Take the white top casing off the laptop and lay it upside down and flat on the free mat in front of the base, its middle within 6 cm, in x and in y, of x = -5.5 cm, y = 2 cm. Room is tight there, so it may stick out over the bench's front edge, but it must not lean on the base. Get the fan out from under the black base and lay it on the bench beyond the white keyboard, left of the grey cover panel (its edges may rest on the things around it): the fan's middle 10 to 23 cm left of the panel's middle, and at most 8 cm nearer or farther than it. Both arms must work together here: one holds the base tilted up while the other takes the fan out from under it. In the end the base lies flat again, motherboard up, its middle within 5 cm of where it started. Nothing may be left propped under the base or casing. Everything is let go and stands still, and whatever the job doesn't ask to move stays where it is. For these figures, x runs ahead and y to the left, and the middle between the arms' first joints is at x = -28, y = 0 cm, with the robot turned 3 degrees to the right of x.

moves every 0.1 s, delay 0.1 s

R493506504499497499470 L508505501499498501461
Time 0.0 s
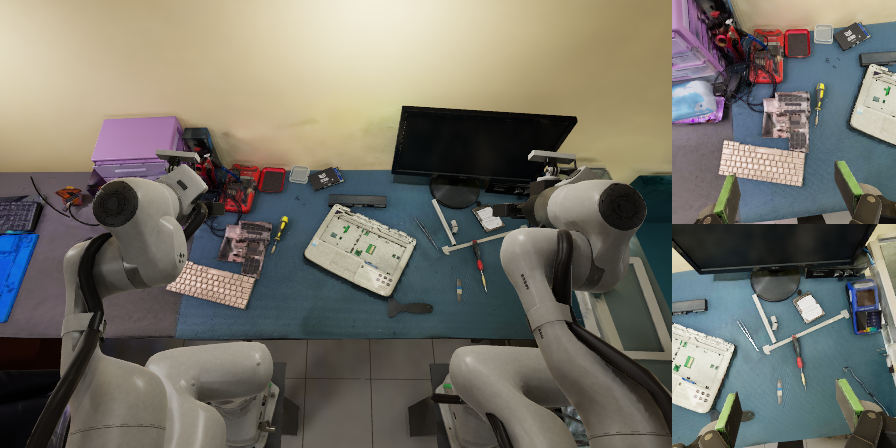C561 R600699364500587549600501497088e584656214 L414696366499587549600502500087e433656216

R487513507498495499470 L516511503497497502461
R479521512497493499474 L525518505496496503464
R477523514496492498484 L528519507496495503474
R468530518495488497494 L539523506497493506484
R462536522494486496500 L548527506498492507494
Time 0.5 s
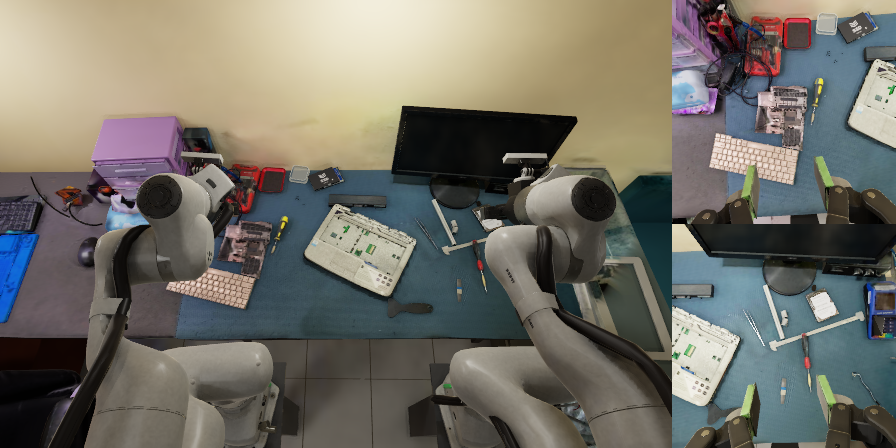C561 R589709368497590543599497512058e588649222 L426705367490590543599508508048e436653219

R459540524494485497500 L554526505502493508500
R460539524494485497500 L553523504505494507500
R461537523493485497500 L555518500509495506500
R460538524493485496500 L557517498511497505500
R460538525494485496500 L557514495514500502500
